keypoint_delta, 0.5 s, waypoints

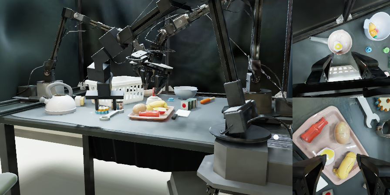R 17 149 1028, -24 97 3, -62 -17 77, 56. L 4 152 1433, 31 92 24, 75 -8 -66, 60. Camera 248, 0 17 98, 100 1 0

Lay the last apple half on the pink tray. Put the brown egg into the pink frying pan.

R491514496502501497496498503 L502520509499502501493497509
